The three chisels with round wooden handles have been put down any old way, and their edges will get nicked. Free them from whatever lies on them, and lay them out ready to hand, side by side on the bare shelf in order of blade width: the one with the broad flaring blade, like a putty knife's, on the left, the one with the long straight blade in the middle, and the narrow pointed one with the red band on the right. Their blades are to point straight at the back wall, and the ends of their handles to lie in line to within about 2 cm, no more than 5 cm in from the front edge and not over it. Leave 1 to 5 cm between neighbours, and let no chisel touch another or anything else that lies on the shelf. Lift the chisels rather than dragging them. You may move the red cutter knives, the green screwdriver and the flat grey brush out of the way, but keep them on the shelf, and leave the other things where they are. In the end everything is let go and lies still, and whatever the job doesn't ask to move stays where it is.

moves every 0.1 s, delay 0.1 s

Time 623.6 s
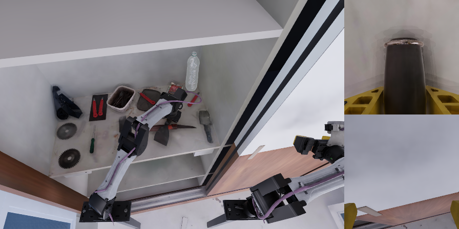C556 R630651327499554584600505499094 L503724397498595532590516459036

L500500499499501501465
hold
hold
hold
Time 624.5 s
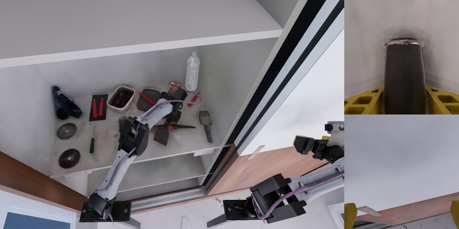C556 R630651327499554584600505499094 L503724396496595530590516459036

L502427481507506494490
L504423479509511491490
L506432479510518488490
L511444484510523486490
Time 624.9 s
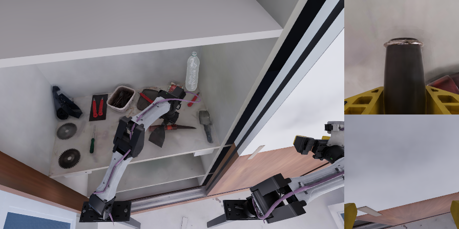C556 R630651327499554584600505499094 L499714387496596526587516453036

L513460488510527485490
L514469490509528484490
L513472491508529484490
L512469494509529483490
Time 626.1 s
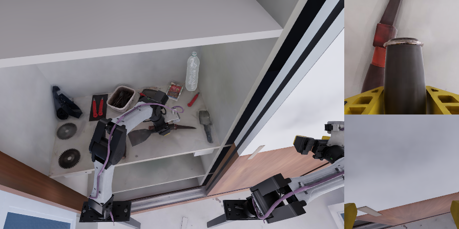C556 R630651327499554584600505499094 L496712370532595505532494405036

L508474477501531485490
L508475476500531485490
L508479476499530485490
L508482477498530486490
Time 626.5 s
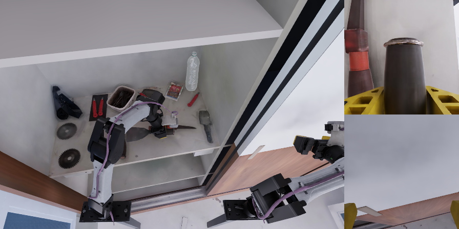C556 R630651327499554584600505499094 L495711364538592492503490401036

L509492477497529487490
L508502475495528488490
L508511477495521489490
L509512482496513490490
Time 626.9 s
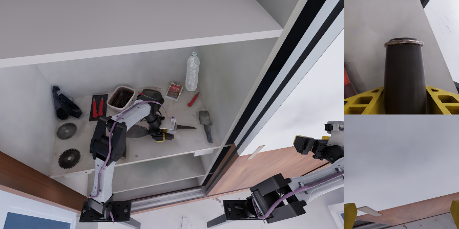C556 R630651327499554584600505499094 L494714358538590478476486404036

L511510486498507490490
L512508489499504490490
L513506492499502490490
L513500495499501491490
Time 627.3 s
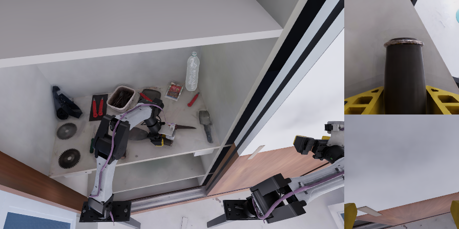C556 R630651327499554584600505499094 L493720355536589473468485407036

L513499496499501491490
L513498496499500491490
L512500495498500491490
L511499493498500492490
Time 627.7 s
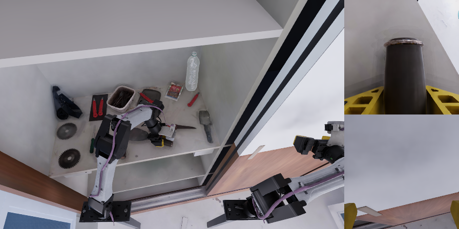C556 R630651327499554584600505499094 L494723355537589474467486407036

L511499493497500492490
L511499494498500492490
L511498495498500492490
L511496494498500492490
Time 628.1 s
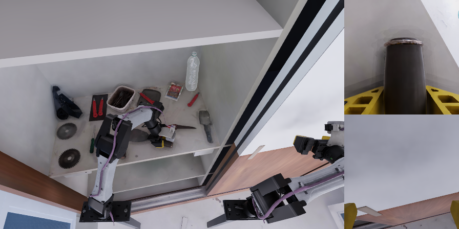C556 R630651327499554584600505499094 L494725355537589473467486407036

L510496494498500492490
L510496493498500493490
L510496493498500493490
L509497493498500493490
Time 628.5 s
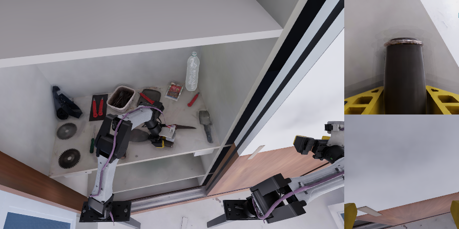C556 R630651327499554584600505499094 L494725355539588473467486407036

L507497494498499494490
L505497496499500496490
L502497497
L501497498
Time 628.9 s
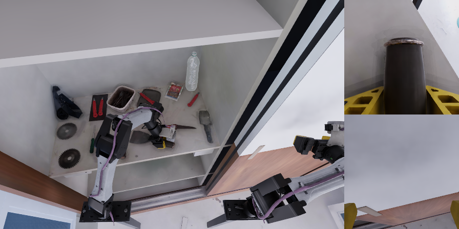C556 R630651327499554584600505499094 L496725354544585472466486407036

L501497498
L501497499
L500497499
L500497499
L501497499
L501497499
L500497499
L500497499
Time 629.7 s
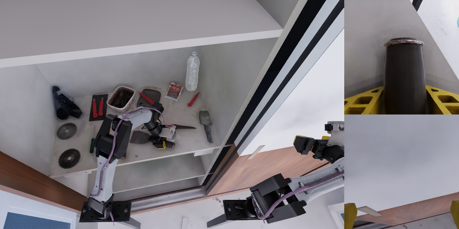C556 R630651327499554584600505499094 L496725354544585472466487407036

L499497501
L499497501
L499497501500499501515
L499498502500499500515
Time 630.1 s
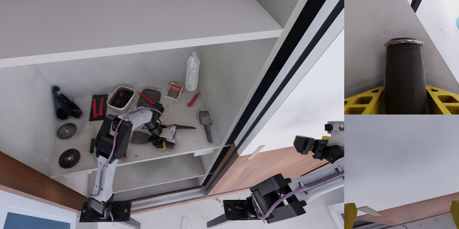C556 R630651327499554584600505499094 L496725353543585471466486407036

L500498503501499500514
L500499503
L500500503
L500501503
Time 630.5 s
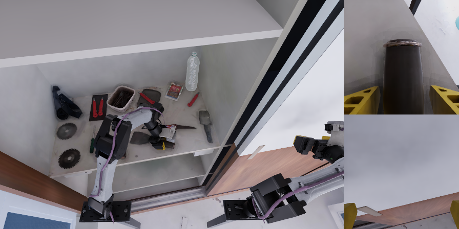C556 R630651327499554584600505499094 L496724353543585471466486407050

L496490505502499503508
L493477507503498505508
L494473506506497511506
L495475504509496517500
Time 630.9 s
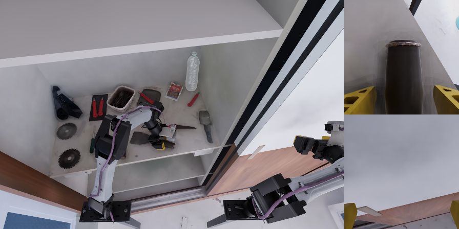C556 R630651327499554584600505499094 L496721354542586473467487406058

L496483500510495521500
L497491497509494524500
L496495499510493526500
L494495502511492526500
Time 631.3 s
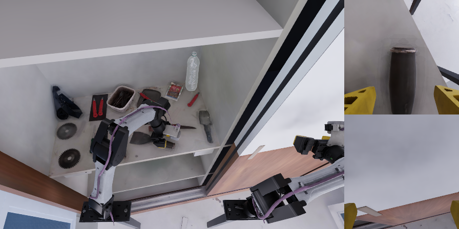C556 R630651327499554584600505499094 L497714353528594483472491405059

L493493504512492526500
L493491504513492526500
L492493505508472521500
L490499505503452515500
